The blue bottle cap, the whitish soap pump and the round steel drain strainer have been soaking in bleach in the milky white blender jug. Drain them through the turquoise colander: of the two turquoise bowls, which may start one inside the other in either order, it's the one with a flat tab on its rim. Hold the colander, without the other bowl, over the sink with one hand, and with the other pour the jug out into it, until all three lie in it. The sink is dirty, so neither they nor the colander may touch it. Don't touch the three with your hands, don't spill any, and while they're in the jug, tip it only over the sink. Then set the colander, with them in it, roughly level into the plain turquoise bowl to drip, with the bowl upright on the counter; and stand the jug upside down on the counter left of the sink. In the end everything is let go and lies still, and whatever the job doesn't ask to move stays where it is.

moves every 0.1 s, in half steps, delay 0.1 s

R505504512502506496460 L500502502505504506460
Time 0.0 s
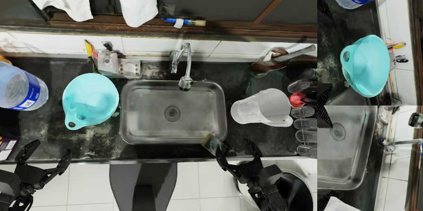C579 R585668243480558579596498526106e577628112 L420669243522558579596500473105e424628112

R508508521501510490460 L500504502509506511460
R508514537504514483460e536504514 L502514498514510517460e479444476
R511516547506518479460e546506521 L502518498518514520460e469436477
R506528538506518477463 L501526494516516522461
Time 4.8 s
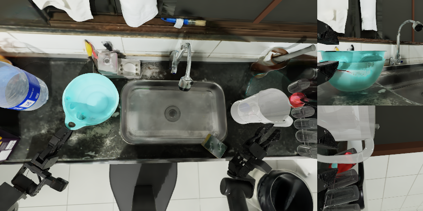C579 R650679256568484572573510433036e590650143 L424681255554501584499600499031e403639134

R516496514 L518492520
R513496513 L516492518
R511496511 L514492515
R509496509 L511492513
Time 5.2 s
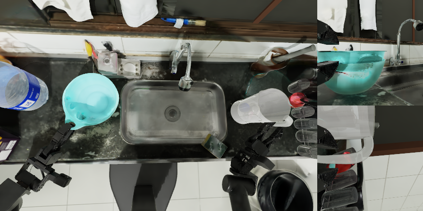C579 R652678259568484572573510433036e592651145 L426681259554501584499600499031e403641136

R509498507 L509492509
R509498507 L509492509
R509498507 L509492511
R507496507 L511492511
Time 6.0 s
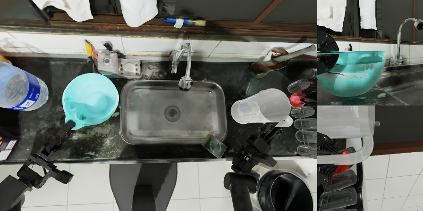C579 R654678261568485571573509432017e593651147 L428681261554501584499600499003e403642138

R500498500500500500483 L504496500
R500498500500500500483 L504496500
L504496500
hold
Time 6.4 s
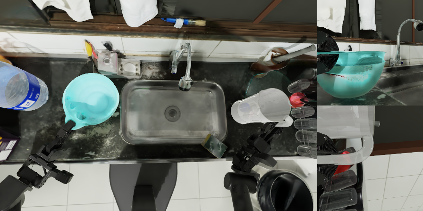C579 R654678261568485571573509432017e593651147 L428681261554501584499600500003e403642138

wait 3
R500486498 L500486500
R498474498 L500472500
R486460499502496500490 L498448500
R476450500502494500490 L498434500
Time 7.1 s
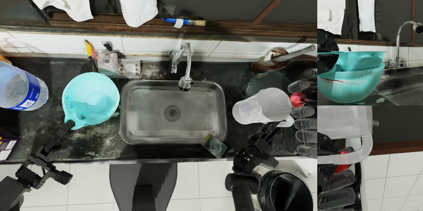C579 R653675260568486572573509432017e595648144 L429675261554501584500600499003e403640136

R473456507502484498490 L498426500
R473464515502472498490 L498428500
R476476517502468500490 L512438499500504500497
R474480521502466500490e525474491 L528446497500510500497
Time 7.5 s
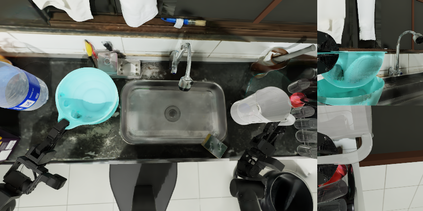C579 R648669263556486582583510445017e599643140 L430661261555501583500600499003e401636133

R474484523502466498490 L548460495500516502497
R478486522502466498490 L560472494502518502497
R480490524502466500490 L568484493502518500497
R478492524502466500490 L572490495500520498497
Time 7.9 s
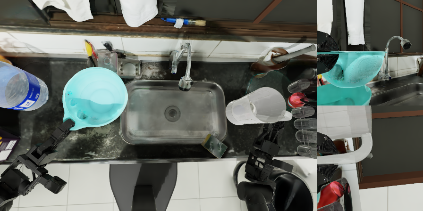C579 R643666268533485593594510468017e605638141 L441656260564501576499600500003e398635135

R476496525500468498490 L574498494500520500497
R477496527500468498490 L572502497500518500497
R477494529502466500490 L572510497500516500497
R477492531504466500490 L570512497502516498497
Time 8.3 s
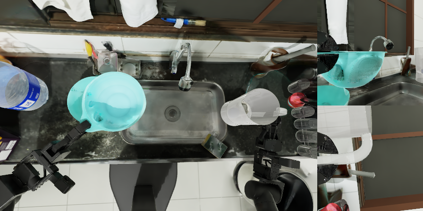C579 R637667273509486599599510492017e610636145 L455657258574501567499600499003e397637139

R479494532502468498490 L570516497502516498497e491514533
R479496532502468498490 L566520497500516500497e492514535
R479494532502466500490e508510541 L564526497498514500497
R481494532502468500490 L562530500498514500497
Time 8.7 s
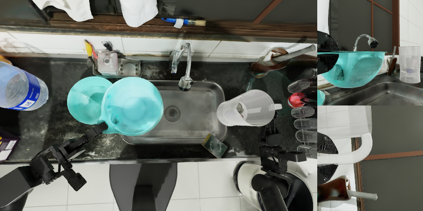C579 R632667278487485598598510514017e614635151 L468659257580500559500600500003e396640145

R485486530504472498490 L562532500498514500497
R481482528504472496490 L560532500500512500497
R474472517507482487490 L560534498500512498497
R471458507510494479490 L560534498498512498497
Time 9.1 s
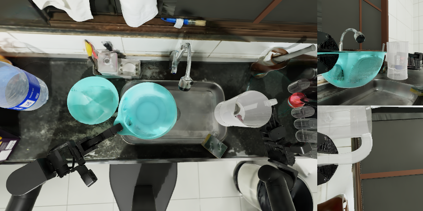C579 R626665283466485593593505535017e616636158 L482666256587500550500600500003e399646152

R462452500511498475490 L560536500498512500497
R459450496513498473490 L560536500500512500497
R457452494513498471490 L560536500500514498497
R455456497513500471490 L560536500498514498497
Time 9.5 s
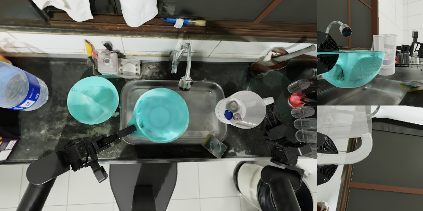C579 R619657283462485591592486536017e618633157 L493671255590500543500600500003e403651158

R453458497515500470490e502490484 L561538502498512500497
R452460499515500470490e498494484 L560538500498512500497
R456460499515500470490 L560538500500514498497
R460464498513500473490 L554536500500512500497
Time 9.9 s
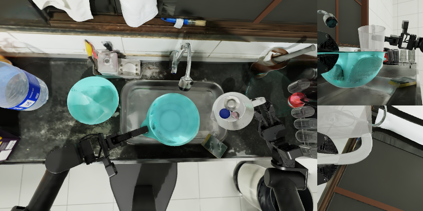C579 R608650282458487590585459534017e619630154 L507679254595500532500600500003e409656167

R474476501508500483490 L534526502498506500497
R480480500509500487490 L528520501498506500497
R480484500509500485490 L528522501498506500497
R480482500509500487490 L528520503500506500497
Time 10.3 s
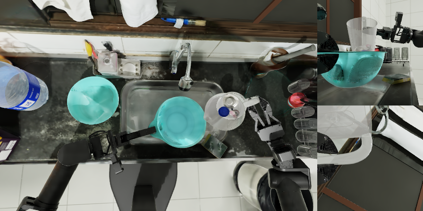C579 R602647282455488589578446532017e619629152 L514683253596500527500600500003e413659172

R484482502507502491490 L522518502500506500497
R488486501505502493490 L516514502
R490488499503500494490 L512512503498502500497
R494488501504500496490 L510512503
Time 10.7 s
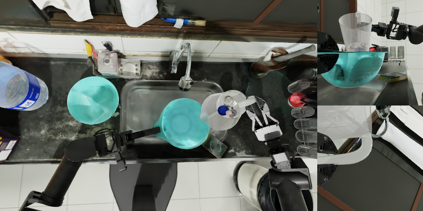C579 R599646282455489588574440530017e619629151 L518685253597500524500600500003e416660176

R494488501504500498490e494508497 L508510503498502500497
R494490501504500498490 L508510501e502500516
R494488503506500495490 L508510503500502500497
R494486503506502495490 L508512501
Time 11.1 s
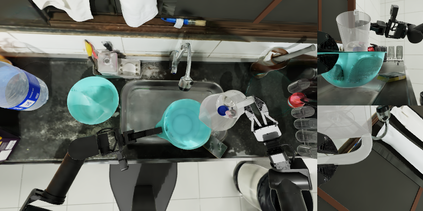C579 R598646282454489588572437530017e618629150 L520686253598500522500600500003e417660177

R496486502 L504510504
R498490500 L502506504
R502494500 L499506506
R502494500 L498506504
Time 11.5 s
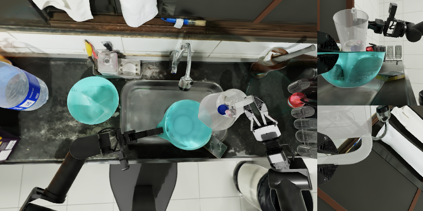C579 R597645282455489588572436529017e618629150 L521687253598500522500600500003e417660178

R502494502 L498506504
R502494502 L498504504
R502494502 L500504502
R502494500
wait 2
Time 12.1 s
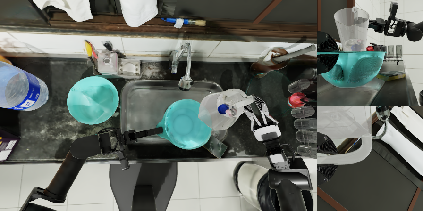C579 R598644282455488588572436528017e618629150 L521688253598500522500600500003e417660178

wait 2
R490496497503500492490
R479492492507500485490
R465488488509500475490
R456484484511500467490
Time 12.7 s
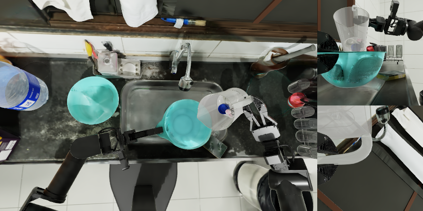C579 R593643281453489588564428525017e617630148 L521688253598500522500600500003e417660178

R452478481514500464490
R452478481514500464490
R454482481514500464490
R454480481514500464490
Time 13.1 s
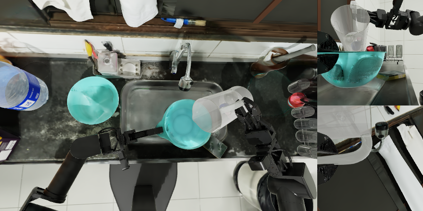C579 R584640278451493587546413519017e614630143 L521688253598500522500600500003e417660178

R454482481514500464490
R454482481514500464490
R454484481515500466490
R452486481515500466490
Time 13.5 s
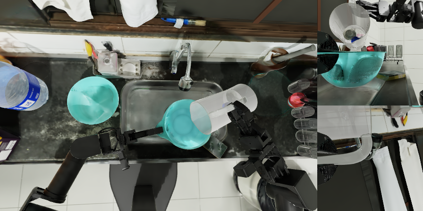C579 R575637274449497586521403509017e610630137 L521688253598500522500600500003e417660178

R452488483514502464490
R454486483514502464490
R454486481514500464490
R454488481514500464490
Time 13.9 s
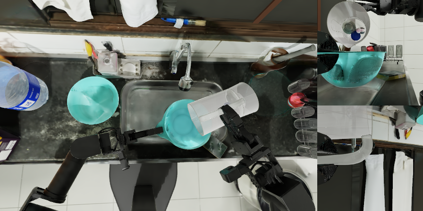C579 R564635269449502586491400497017e604632132 L521688253598500522500600500003e417660178

R456492482515500466490
R456496482515498466490
R454502483517494466490
R454504483517492468490
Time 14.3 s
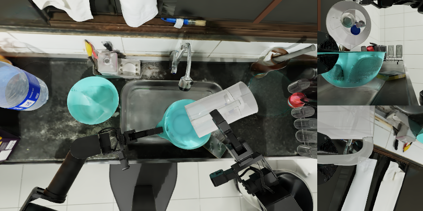C579 R556634266448506585469406488017e601632129 L521688253598500522500600500003e417660178

R454506483515490468490
R454506481515490466490
R456512478517492468490
R457518476519492470490
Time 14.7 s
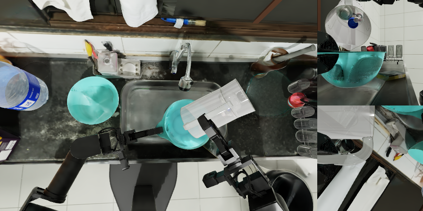C579 R547637262444510582448418475017e599633128 L521688253598500522500600500003e417660178

R457522474519492470490
R457522474519490470490
R457524474519490470490
R463522476517492472490
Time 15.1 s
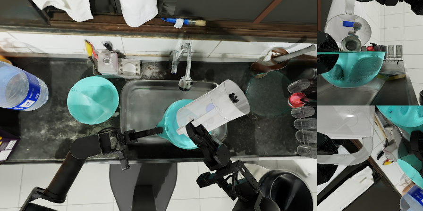C579 R537643257441513579431440459017e594633124 L521688253598500522500600500003e417660178

R474510485511496485490
R481508488509496489490e507482489
R485512488513496487490e509480491
R484516486511496487490
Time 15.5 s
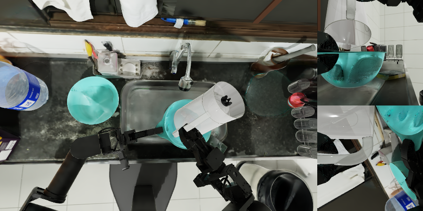C579 R533646253439514578427453451017e593631121 L521688253598500522500600500003e417660178

R487514489507498489490
R491508493505498491490
R491504493505498493490
R493502495508500495490
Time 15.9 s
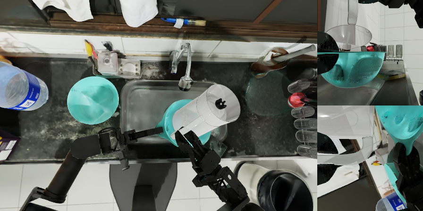C579 R531649251439516577425459449017e594629120 L521688253598500522500600500003e417660178

R493502495506500495490e518486502
R496504496504500496490e523486506
R495506494505498493490
R498504498506500495490
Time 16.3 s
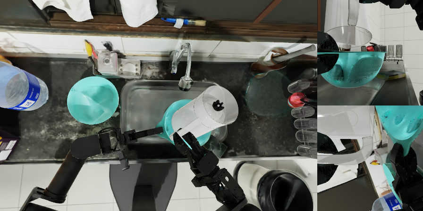C579 R530650250438516577424464446017e596627120 L521688253598500522500600500003e417660178

hold
hold
R502496502
R502496502
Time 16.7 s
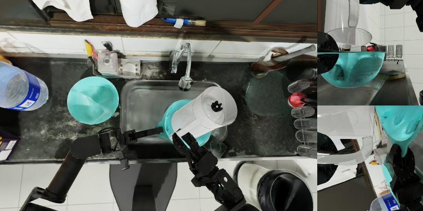C579 R529650250438515577423465446017e596626120 L521688253598500522500600500003e417660178

hold
hold
hold
R500492500 L486498497
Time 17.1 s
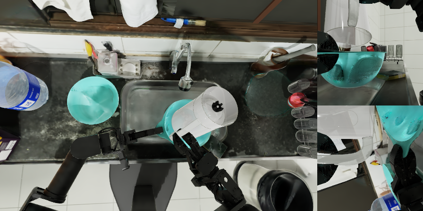C579 R529650250439515578423465446017e596626120 L521688253598500522500600500003e416660178

R500484498 L471496493
R498476498 L448494487500498500497
R498476498e521486506 L438492482500496500497
R500480498502498498490e525484507 L431492479500496502497
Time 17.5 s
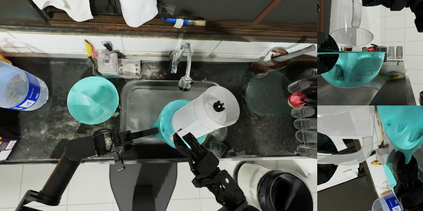C579 R530647250439515578423465447017e597625120 L512686252597500524500600500003e411657175

R498484496 L431490479500496502497
R498490496 L431488479500494500497
R498494496 L431488479500494500497
R498496498e515490505 L431488479500494502497
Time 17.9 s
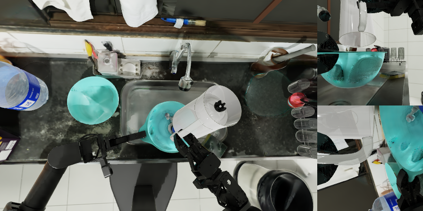C579 R529646249438516577423466446017e600623120 L499684248596499527501600500003e403652168

R498494498502498498490e519488508 L431486479500494502497
R496498496 L433484479500494500497
L433484479500492500497
R498500498 L435480478500492502497
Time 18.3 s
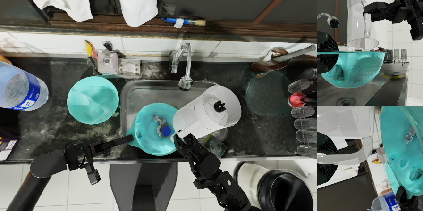C579 R529646249438516577423467445017e601621121 L485681244595499532501600500003e395645161

R496500496 L437478476498492502497
R496502496502500500490e519486508 L437474478500492502497
R498506496e523486512 L437474478500490502497
R491520491502498496490 L440468480500488500497
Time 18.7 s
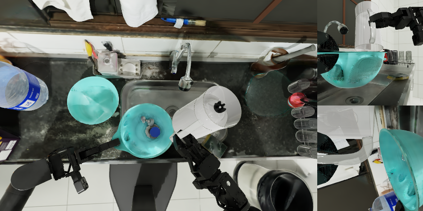C579 R528645249438514577423468445017e602621121 L472676241592500539500600500003e389635153

R485528489503496494490 L444464480500488500497
R470536485506496495490 L446458487500484502497e481440454
R458542484506496495490 L449454493500482502497e489442451
R448548483504496498490e500530518 L454454503498482502497
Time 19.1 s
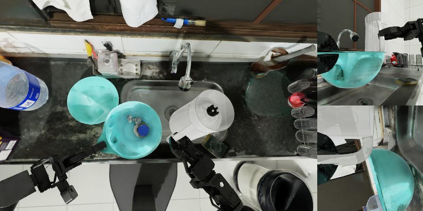C579 R523652246437515576423473442017e602623123 L461667239587499549501600500003e386626144

R446548487506496497490e496534521 L457456514498482502497
R463532490 L473470511500488502497
R463530490504498500490 L472478519500488500497
R453536491506498497490 L463476532500486500497
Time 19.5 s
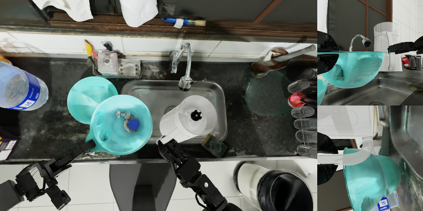C579 R516659244436513575424476439017e601628125 L455661242582500557500600499003e386621138

R463530492 L472482525502490502497
R463526494504498500490e500526522 L470490525500492502497
R453536493506498497490e497532528 L459492534500490500497
R461530490 L465496528500492502497
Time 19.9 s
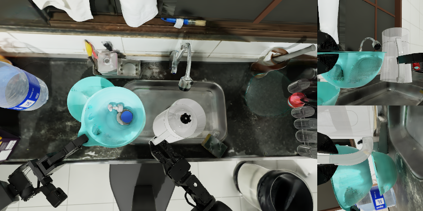C579 R507665242435512575424479438017e597633127 L449657247577499563501600500003e386620137

R461524490504498498490 L461500530500492502497
R451526491506498497490 L452502537500490502497
R438534486504498500490e489536533 L438504545500490502497
R438532488506498497490e498538542 L438504545500492502497
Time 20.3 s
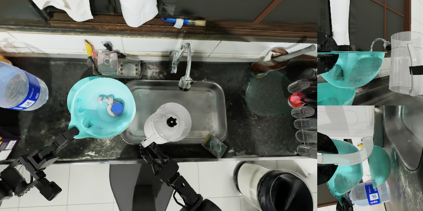C579 R498671240434511575425482437017e593639129 L440657254573499568501600500003e385620140

R434532483506494497490 L438506543500492502497
R436532484504496498490 L438508541500492502497
R438530486504498498490e484534536 L447510532498494500497
R438530484504498498490e500538560 L458510524
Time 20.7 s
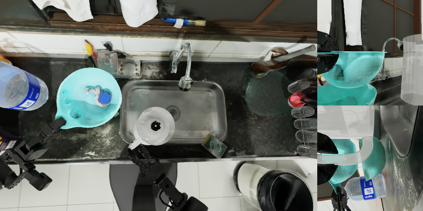C579 R484678238434510574425485435017e589647137 L427657263569499573501600500003e381620146

R434528481506496495490 L477508512
R434526481506496495490 L490504505
R434524481504496496490
R433524479504496496490e485534572
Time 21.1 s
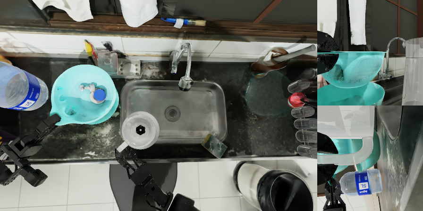C579 R471683235433510574426488434017e587654149 L424658264569499573501600500003e380619149

R433520477504496496490e481530570
R437518476505494493490
R460510484504496496490
R470508485
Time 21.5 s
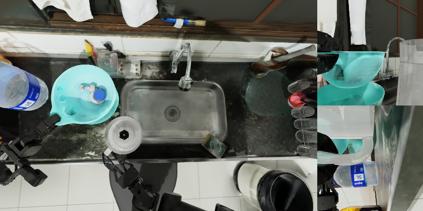C579 R459686230431510572427491432017e583659159 L424658264569500573501600500003e380619149

R473508487502500496490e490512539
R470506483501498494490e490512543
R476504486502498496490
R485504491
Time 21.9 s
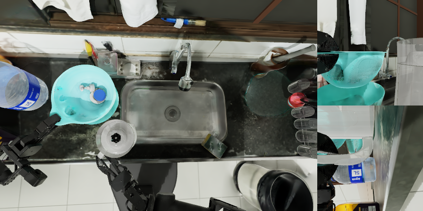C579 R453686228431511572428493431017e580661165 L424658265569500573501600500003e380619149

R491506493500500496490e499504534
R493504495e503504546
R491496493
R493498493
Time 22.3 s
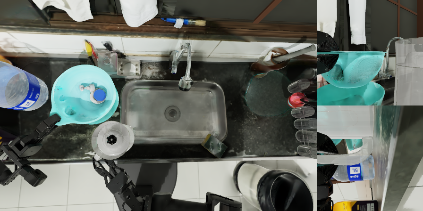C579 R451687227431513572427494431017e579662169 L424658265569500573501600500003e380619149

R495500494502500498490e499502532
R498502496e501502544
R496500496502498496490
R500504496
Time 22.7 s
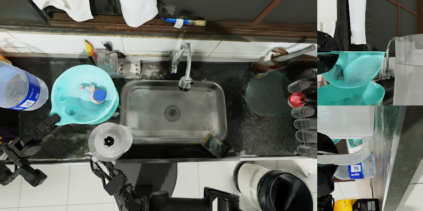C579 R449686225431513571428494431017e578663174 L424658265569500573501600500003e380619149

Re500500524
R504502502e500500524
R502500504
R504504504
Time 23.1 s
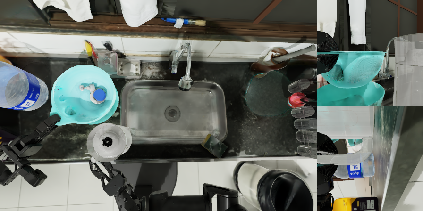C579 R449686225431513571428494431017e578662177 L424658264569500573501600500003e380619149

R506504503
R504504502
R504504500
hold
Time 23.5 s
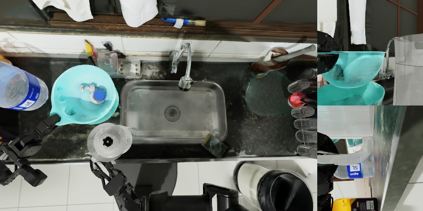C579 R449686225431514571428495431017e578663178 L424658264569500573501600500003e380619149

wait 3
R488502501 L500510500
R476504500502502500490 L500520500500498502497
R458506498502504500490 L502534500
R445512496500504500490e437510531 L502542500
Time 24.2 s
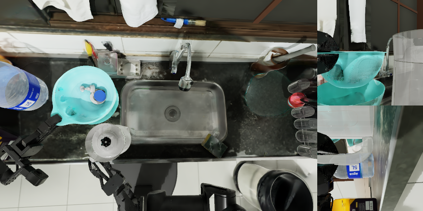C579 R445687225432513573427496432017e573663179 L424662264568501573499600500003e380620150

R441514494498504500490e431508537 L502548500
R441508498502502500490 L502546500
R462504498 L502528502
R472510497 L500526502
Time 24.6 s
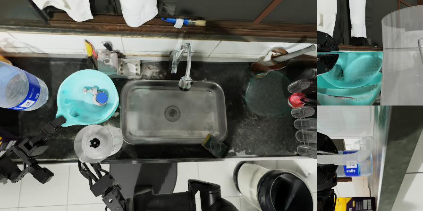C579 R435689225434513574425495434017e562665182 L424670264568501573500600499003e381623152

R472514499e464498522 L500528502
R472512499500502500490e460498526 L502532502
R478506500 L502524502
R486508499 L500518502
